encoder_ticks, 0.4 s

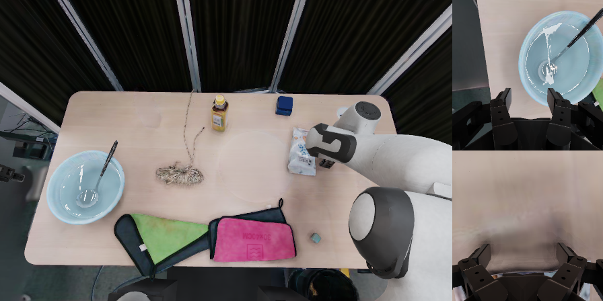R joints -13 36 0 -114 0 150 41, 585 -388 13, -1 0 -100, -99 15 1, 85. L joints 31 6 17 -120 -12 115 10, 367 605 230, -1 -25 -97, -1 -97 25, 48. Camera 215 -20 912, 37 2 -93, 6 -100 1
1895,2455,2049,749,2046,3752,2511,85,2402,2121,2243,677,1906,3351,2166,48

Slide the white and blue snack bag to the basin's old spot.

1921,2450,2052,743,2044,3753,2511,85,2402,2121,2243,677,1906,3351,2166,49
